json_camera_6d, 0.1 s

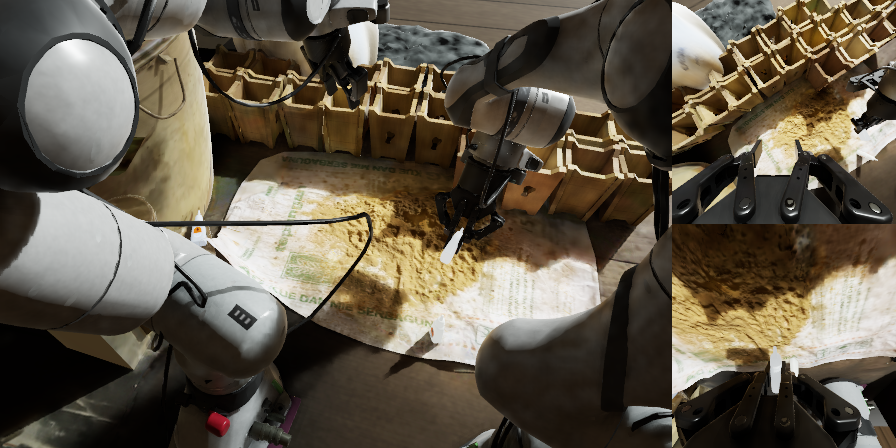R 224 39 885, -27 87 40, 85 41 -32, 17. L 13 -235 853, 22 45 87, 68 57 -46, 55. Camera 845, -2 -62 -79
{"right": {"position": [0.224, 0.039, 0.885], "rotation": [0.445, -0.257, 0.858, 0.853, 0.415, -0.318], "gripper": 0.017}, "left": {"position": [0.013, -0.235, 0.853], "rotation": [0.698, -0.693, 0.182, 0.683, 0.567, -0.461], "gripper": 0.055}}

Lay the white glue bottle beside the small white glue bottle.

{"right": {"position": [0.252, 0.114, 0.857], "rotation": [0.381, -0.348, 0.857, 0.907, 0.322, -0.272], "gripper": 0.000}, "left": {"position": [0.011, -0.240, 0.857], "rotation": [0.713, -0.677, 0.183, 0.670, 0.581, -0.463], "gripper": 0.054}}
